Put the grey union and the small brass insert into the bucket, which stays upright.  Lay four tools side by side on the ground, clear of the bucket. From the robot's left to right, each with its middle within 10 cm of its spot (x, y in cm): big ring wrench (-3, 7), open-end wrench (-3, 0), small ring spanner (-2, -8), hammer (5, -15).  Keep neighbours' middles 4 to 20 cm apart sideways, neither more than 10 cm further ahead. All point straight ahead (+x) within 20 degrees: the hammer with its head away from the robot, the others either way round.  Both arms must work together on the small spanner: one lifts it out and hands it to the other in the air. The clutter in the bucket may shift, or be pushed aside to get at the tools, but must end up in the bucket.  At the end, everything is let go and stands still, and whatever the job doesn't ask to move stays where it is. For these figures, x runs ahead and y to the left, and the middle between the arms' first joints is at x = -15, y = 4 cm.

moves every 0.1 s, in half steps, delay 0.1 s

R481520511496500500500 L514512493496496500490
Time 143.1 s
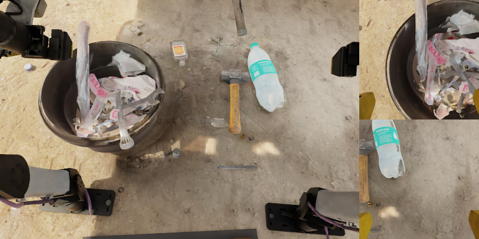C561 R596612345500588548600502496095 L419611356502587549600500496094

R463542522490500501500 L525526489490490499490
R461544524490500501500 L527526487490488499495
R461546530490504501492 L527526485490484499490
R462548536492508498492 L525526481490482501490
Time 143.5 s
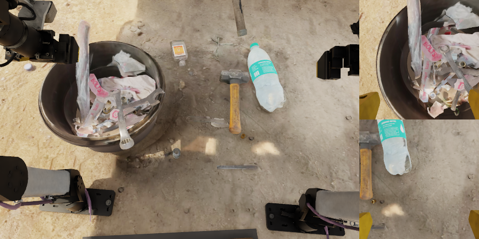C561 R591617347498590543600503499093 L423615355502590544600499497083

R452556538490508499495 L529532479486480499494
R464546532492508498500 L519524483490482501500
R468546534492510498494 L519528481488480501491
R466546536494510498495 L525536479486480501491
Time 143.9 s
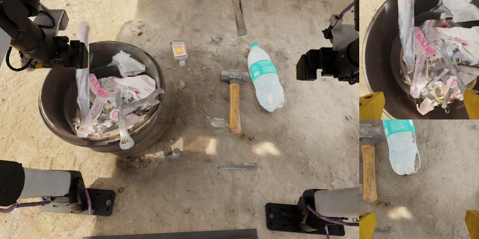C561 R583626351498593536600503499086 L428620354500592539600498503074

R452556538490508499500 L533544476482480499495
R464548532492506498500 L523534481486482499500
R464548532492508498494 L521536483484480499493
R462548532492508498494 L523542483482480501493
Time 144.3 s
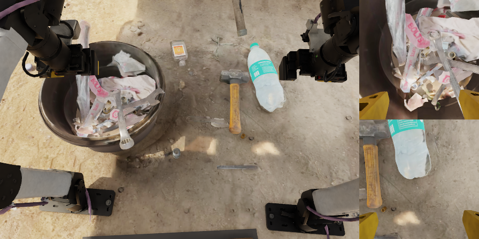C561 R576634356498595531600503498082 L434625351500595532600497508066

R450558537490506499500 L533550478478480501500
R461550530492506498500 L523542481482482501500
R463548530492508498493 L521538483482480501493
R462548532492508498493 L523540483482480501493
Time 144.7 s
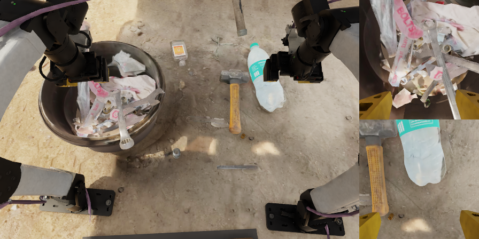C561 R568642361498597525600503497076 L439631349499597524599497515060

R452558536490506499500 L533548480478482501500
R460544532494504498500 L525540481482484501500
R460536538496506500492 L525536483482482499493
R456532542498506500492 L529532480484482499493
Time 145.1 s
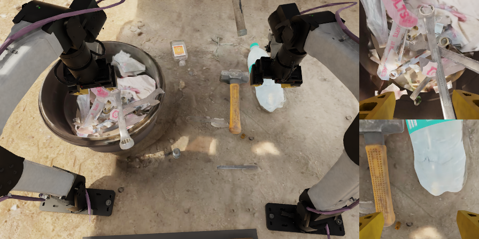C561 R562653364499598518600502496069 L444637347498599515598499521053

R446542549496506500500 L537538478480482497500
R456540536494504500500 L531534480482486497500
R460538532494504500492 L525528483482484497500
R461528530494504500492 L523522485486486499500
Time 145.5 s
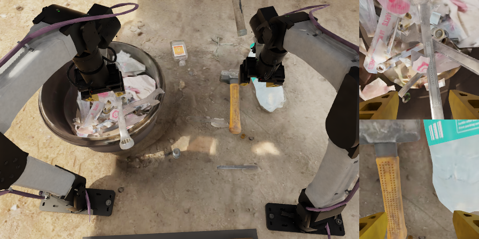C561 R555660370499599514600502495062 L449642345499600508596499527048

R458526532494504500500 L523520483486488499500
R459528526494504500500 L519518483486490499500
R469526516492504500500 L513516483486490499500
R476520509492504500500 L511516483488492501500
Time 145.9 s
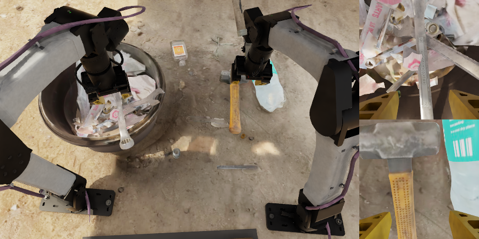C561 R549665375499599512600502494056 L452644344500600504595499531048

R480514509494502500500 L511514483488494501500
R482512505494500500500 L509514484490496501500
R482512503492500500500 L507514484490496501500
R482512503492500500500 L505514484490496501500
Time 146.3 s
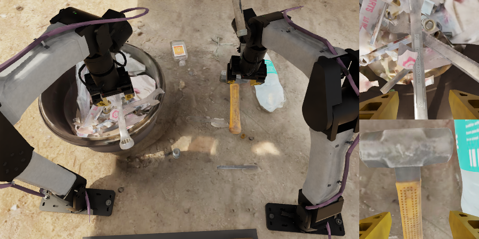C561 R546668377499599511600502494056 L454646344501600502594498533048

R484512501492500498500 L505512486490496501500
R486512497492500498500 L505512486490496503500
R490508495492500498500 L503510486490496503500
R494506494494500498500 L501508486492496502500
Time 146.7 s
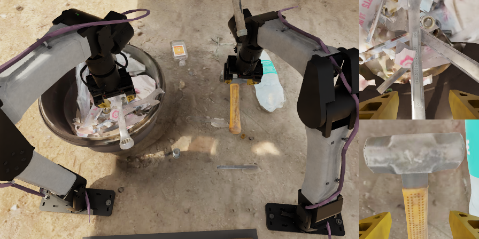C561 R544670379498599510600502494056 L455647343502600500594498534048

R496502494 L499508488492496502500
R496502492 L499508488492498502500
R496502494 L497506488492498502500
R496502494 L497506488492500502500
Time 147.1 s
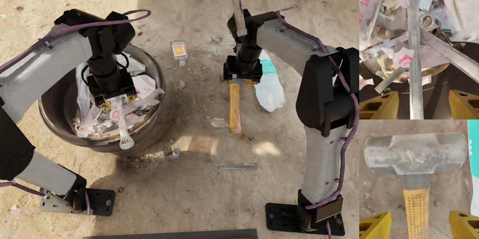C561 R544670379498600510600502494056 L456647343502600500594498535048

R496502494 L497504488494500502500
R498502494 L497502490
R500502496 L498500492
L498500496
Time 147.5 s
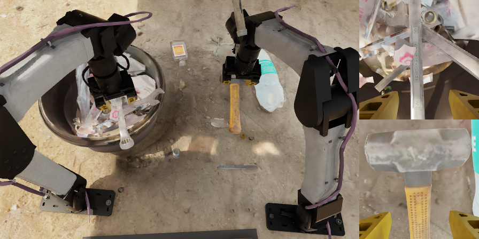C561 R543670378499600508600502494056 L456648342501600497594500535048

hold
hold
hold
R498528500 L500530500
R496556498 L500560496
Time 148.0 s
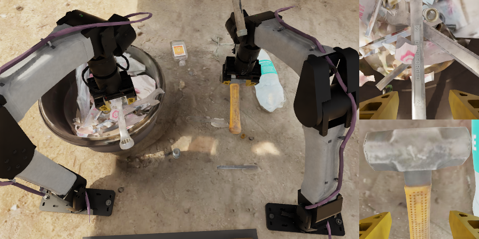C561 R543670378499600508600501494056 L455648341501600496594501535048

R498562496500498500500 L500560500
R496570494 L507550512508498498500
R494564500 L511544521514498493500
R494548504 L511536519512498495500
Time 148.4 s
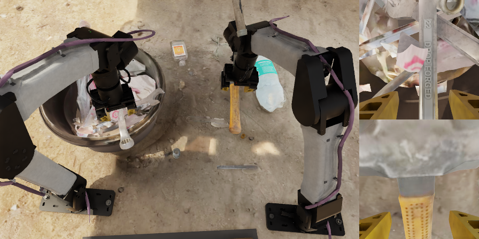C561 R543678376500600506600501494056 L454658338499600492594504535048

R494538504 L509524518512500495500
R496522502 L511504521512500495500
R498514500 L509500520510500495500
R500508496500498500460 L507494516508500496460
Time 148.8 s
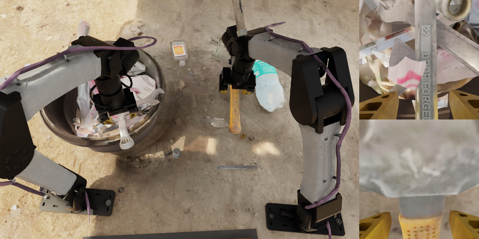C561 R543682378499600508600502494056 L454662339499600493593503535048

R502506494498498500460 L507492514508500498460
R502506492498498500464 L505492512506500498472
R500508494498498500469 L505492512506500498483
R500508494498498500469 L505492512506500498483
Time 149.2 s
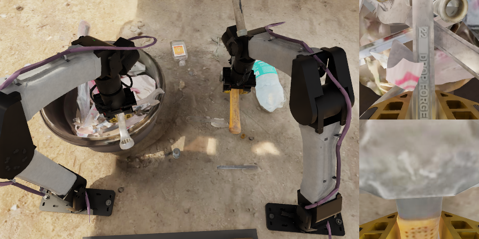C561 R543682378500600508600501494033 L455662339500600494593502535019

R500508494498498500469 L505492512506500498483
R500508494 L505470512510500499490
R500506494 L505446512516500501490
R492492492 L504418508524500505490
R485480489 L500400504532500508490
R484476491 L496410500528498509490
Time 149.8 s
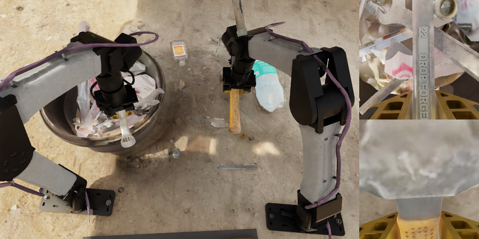C561 R543682378500600508600501494033 L456657340499600499594501534019

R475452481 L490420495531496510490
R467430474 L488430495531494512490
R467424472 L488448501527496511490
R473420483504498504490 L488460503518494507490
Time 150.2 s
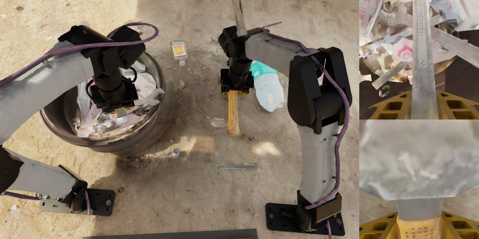C561 R540682374501600504600499495033 L457647338496599511594500533019

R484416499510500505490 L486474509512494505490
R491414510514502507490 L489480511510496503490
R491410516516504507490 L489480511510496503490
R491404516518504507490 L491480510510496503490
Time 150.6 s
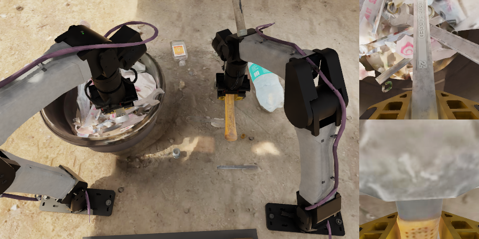C561 R538681370502600499600498497033 L457645337494599513594501534019

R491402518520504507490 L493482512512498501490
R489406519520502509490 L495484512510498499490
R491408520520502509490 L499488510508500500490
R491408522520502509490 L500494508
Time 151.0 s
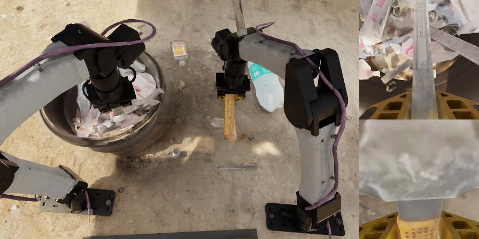C561 R538681369502600498600497496033 L456643338492598516593502536019

R491408524522502509490 L502498504
R491410524522502509490
R493414522522500509490
R495424518520500507490
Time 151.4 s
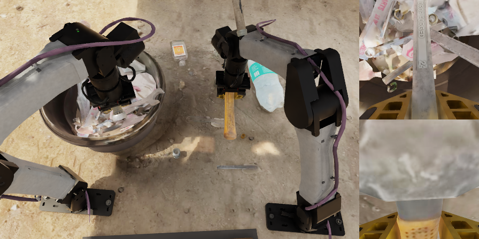C561 R537678370501600499600498495033 L455642338492598517593502536019

R497440512514500505490
R499464510510500503490
R500488506
R500504504
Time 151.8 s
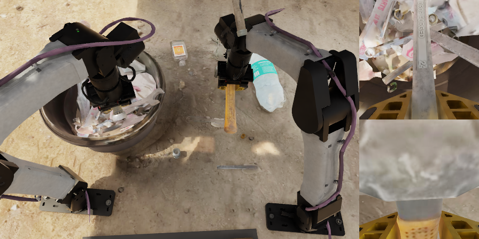C561 R536668372498600506600502495033 L455642338492598517593502536019

R500508504
R502510502
R502510502
R500508500
R505504478 L523486489506510500490
R508498454 L547470478512520501490
R508494456 L543472480512516501490
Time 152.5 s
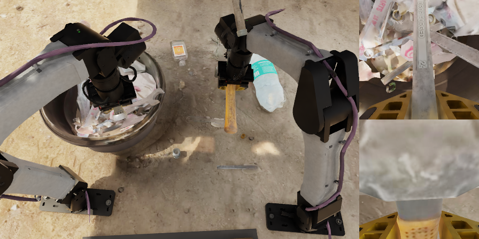C561 R537669371499600507600502495033 L458642338492598519594501533019

R505480450502500500490 L543464476514516501490
R504476454506502502490 L539464474514514505490
R507480450508502502490 L547458470516518507490
R515484435 L556460465518524505490
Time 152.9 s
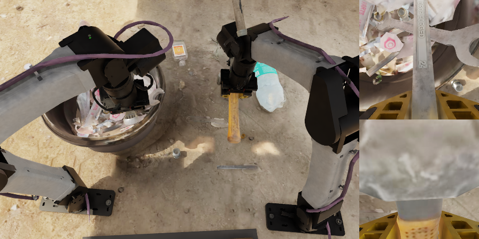C561 R538667362499600507600501496033 L468636334497596527598498519019

R520488425 L556470467520526509490
R517492441 L541484476515520511490
R521496441504504500490 L543498482514524509490
R527502441 L559504485518532501490
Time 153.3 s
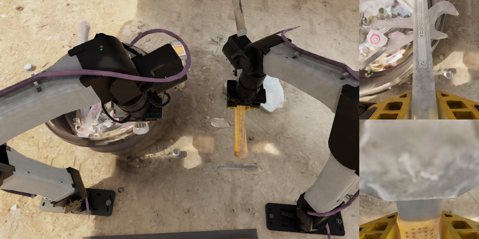C561 R542664351499600508600501495033 L475631327497594535600501506019

R527506447 L561506487516532497490
R533508442 L573524488516542491490
R537512442 L589538487515550485490
R532516452 L595538487513552481490
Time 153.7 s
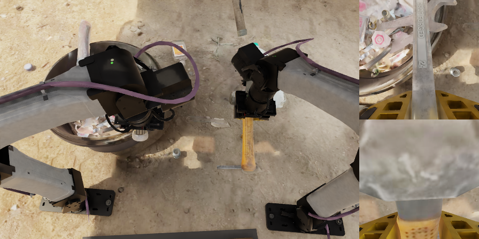C561 R547663341498599510600502494033 L475632324492591541600509499020

R536518456 L607552483507556476490
R538522464 L621570476503562474490
R540526464 L631582469499566472490
R531522476 L637568473492562470490
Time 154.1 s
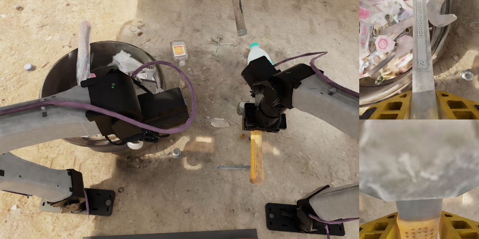C561 R552664332498599511600503494033 L472638323491587549599515493020

R518516491 L641546477488558469490
R522522499 L635556467486554467490
R536530494496498498490 L626580456484552469490
R534528494 L620574456484550471490
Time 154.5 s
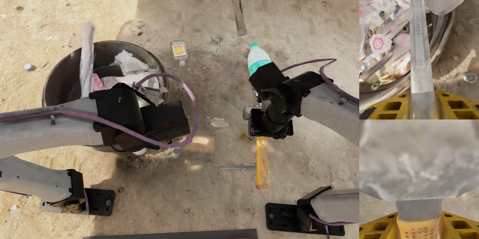C561 R556665329498599512600503493033 L474644323493585552598515490021

R537530488492496498490 L615584446479548471490
R520524493494494498490 L617574446473546471490
R512522495494496500490 L617568444471546471490
R504518498494496500490 L619560442465546472490
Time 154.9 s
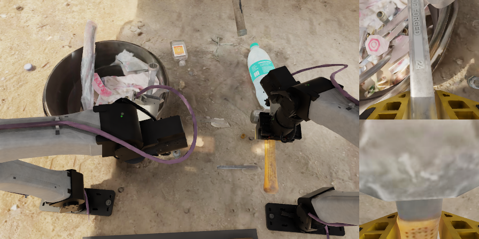C561 R561667328499599511600502493033 L473648324493581558598516489021

R508530502494496500490 L609586434463538472490
R508530502494498500490 L609586432463538474490
R506528500494498500490 L609582432461540474490
R502522500494498500490 L607572432459540474490
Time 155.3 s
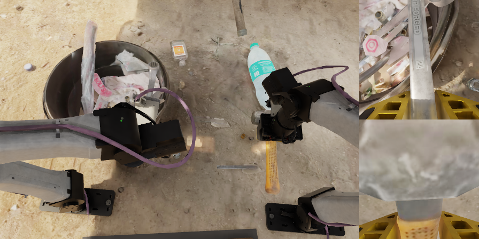C561 R562669328499599511600501493033 L473650324495580560598514489021

R506532504494498500490 L596598425457532476490
R506532502494498500490 L594598425457532476490
R504530500492498500490 L594596425455532476490
R502524500492498500490 L594588425451532478490
